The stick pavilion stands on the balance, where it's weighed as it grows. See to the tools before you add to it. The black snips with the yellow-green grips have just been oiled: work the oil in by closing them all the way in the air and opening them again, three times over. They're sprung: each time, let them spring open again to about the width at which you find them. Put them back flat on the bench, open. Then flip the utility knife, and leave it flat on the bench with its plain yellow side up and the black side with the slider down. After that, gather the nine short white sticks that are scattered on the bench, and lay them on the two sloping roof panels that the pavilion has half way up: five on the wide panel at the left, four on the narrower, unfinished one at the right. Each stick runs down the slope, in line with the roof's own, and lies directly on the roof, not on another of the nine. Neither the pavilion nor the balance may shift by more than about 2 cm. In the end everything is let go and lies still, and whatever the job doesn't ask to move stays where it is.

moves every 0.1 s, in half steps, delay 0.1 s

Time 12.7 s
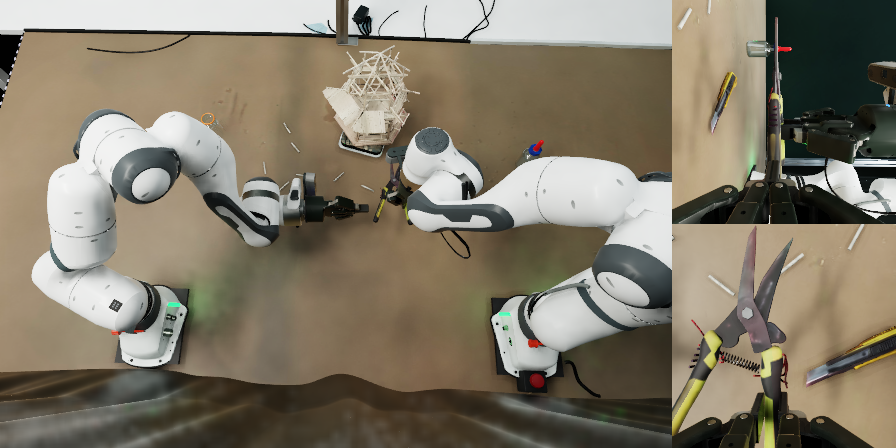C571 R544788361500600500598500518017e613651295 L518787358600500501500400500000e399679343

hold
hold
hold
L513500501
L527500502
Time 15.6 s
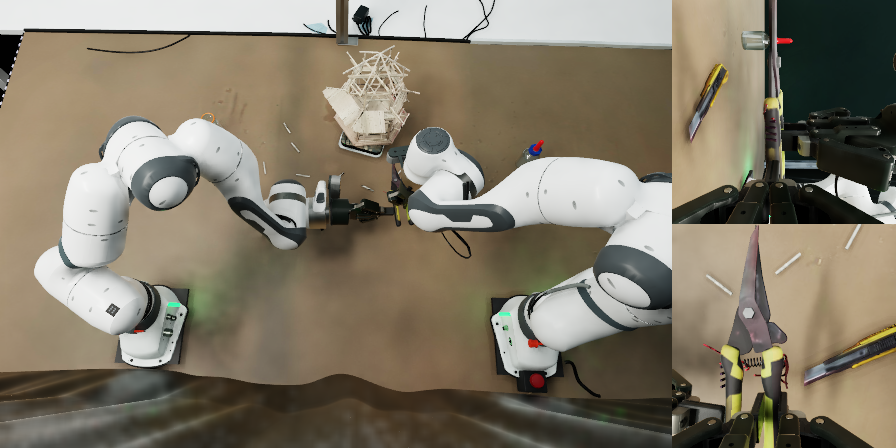C571 R545788361501600500598499518016e613651294 L535787356600500501500400501000e407685342

R494498499 L471500508
R494498499 L437500515
L414496513
R504502500 L421492506
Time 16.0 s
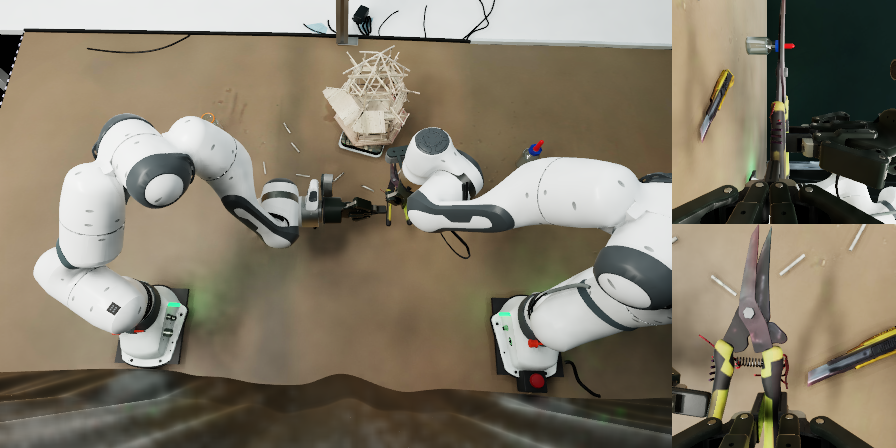C571 R544788361500600500598500518016e613651294 L527788358600501502501400501000e404683343

R503502502 L458494496
L478496494
L508496498
L525496501
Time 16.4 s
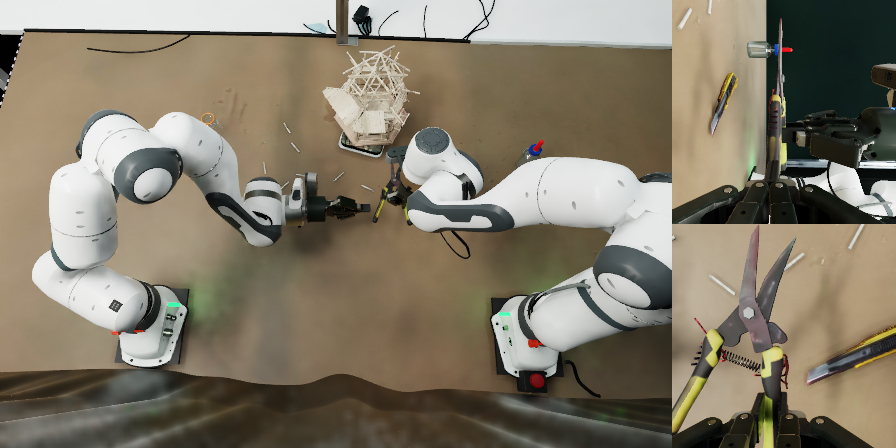C571 R544788361500600500598500518016e613651295 L519788359600500502500400501000e400680343

L553498497
L570504493
L567502489
R497498498 L556502492
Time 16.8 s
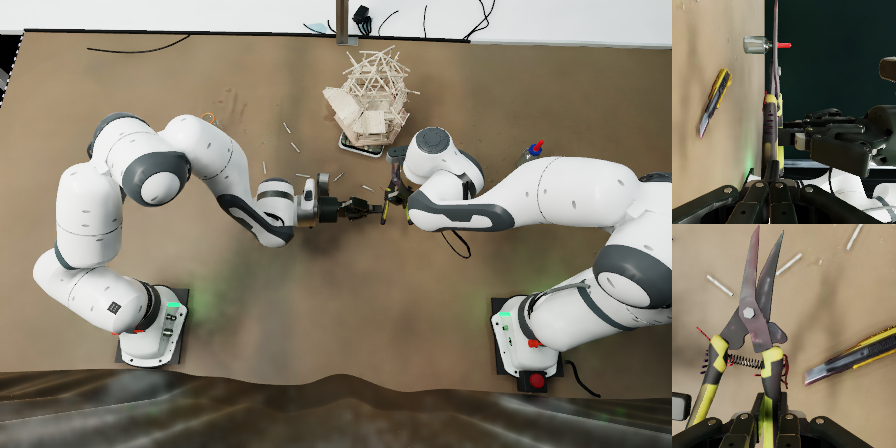C571 R544788361501600500598499518016e613651295 L529787357600500501500400501000e404682343

R497498498 L533502499
L521502501
L511502502
R497498498 L508500502
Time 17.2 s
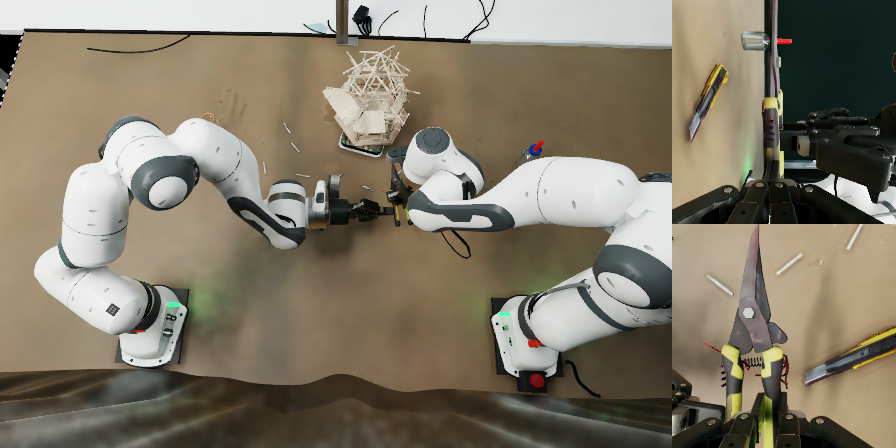C571 R544788361501600500598499518016e613651295 L535787356600500501500400501000e407684342

R497498498 L506500501
R497498498 L506500501
R497498498 L506500501
R497498498 L506500501
R497498498 L506500501
R497498498 L506500501
R497498498 L484500507
R497498498 L463500510
R497498498 L424498513
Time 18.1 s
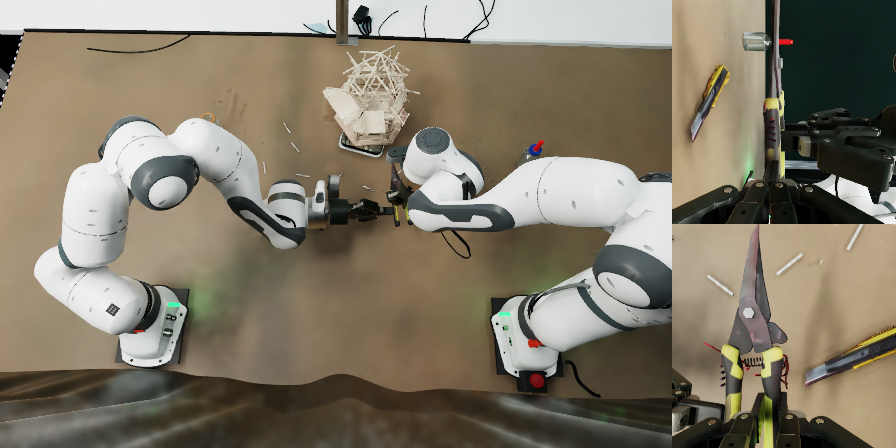C571 R544788361500600500598500518016e613651295 L533788357600500502500400501000e406684342

L404494512
L390488501502502501500
R504500500 L386486491
R495506501500486500490 L378480496500504507540
